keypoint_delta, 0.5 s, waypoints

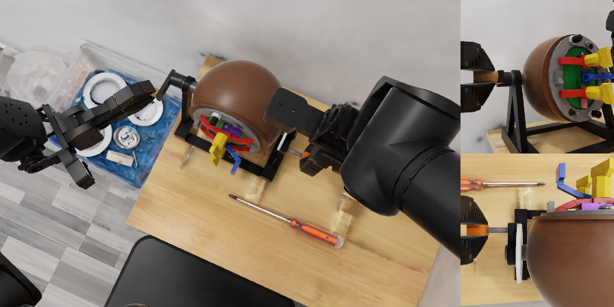R 150 737 161, -10 99 5, 44 0 90, 14. L -161 739 297, 85 1 53, -1 100 -1, 16. Camera 884, 0 97 23, 100 0 0

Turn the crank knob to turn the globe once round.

R500500500506500512493500487 L512469524500479501499511500
